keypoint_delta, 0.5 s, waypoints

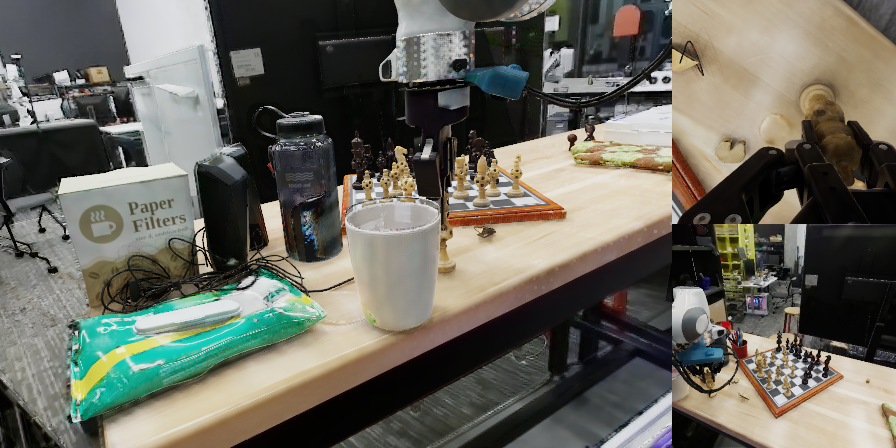R 117 185 550, 0 100 0, -41 0 -91, 29. Camera 266, -3 33 94, 100 9 0

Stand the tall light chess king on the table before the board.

R501500501505500512494500488
